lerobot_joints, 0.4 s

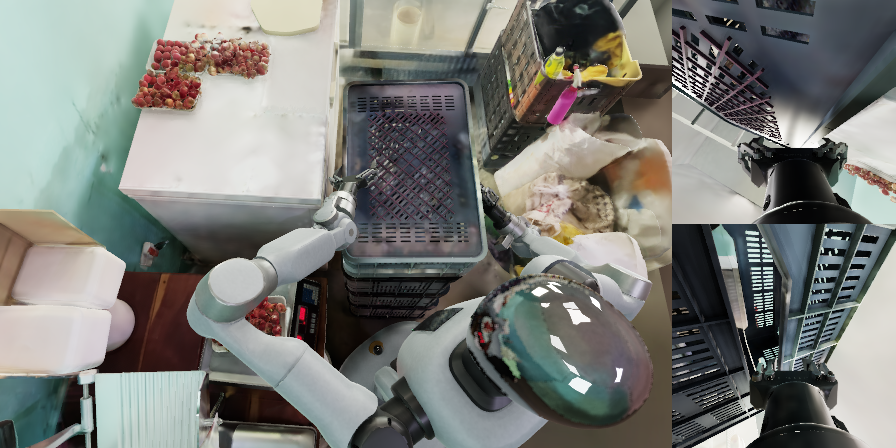R joints -97 46 26 69 -58 30 73, 358 -460 177, 89 26 38, -32 -25 92, 51. L joints 144 72 -79 -102 42 24 12, 557 -180 296, 56 -72 -41, 57 70 -44, 102. Camera 108 225 1305, 31 -22 -93, -58 -81 0
{"right_j1.pos": -97.3, "right_j2.pos": 45.6, "right_j3.pos": 26.2, "right_j4.pos": 69.3, "right_j5.pos": -58.3, "right_j6.pos": 30.2, "right_j7.pos": 73.4, "right_grip.pos": 50, "left_j1.pos": 143.7, "left_j2.pos": 72.5, "left_j3.pos": -78.7, "left_j4.pos": -101.6, "left_j5.pos": 41.6, "left_j6.pos": 24.5, "left_j7.pos": 12.4, "left_grip.pos": 100}

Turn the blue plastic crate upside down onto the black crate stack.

{"right_j1.pos": -95.6, "right_j2.pos": 45.9, "right_j3.pos": 25.3, "right_j4.pos": 67.6, "right_j5.pos": -59.8, "right_j6.pos": 31.3, "right_j7.pos": 74.6, "right_grip.pos": 63, "left_j1.pos": 147.1, "left_j2.pos": 69.3, "left_j3.pos": -80.6, "left_j4.pos": -101.8, "left_j5.pos": 46.0, "left_j6.pos": 22.7, "left_j7.pos": 13.3, "left_grip.pos": 100}
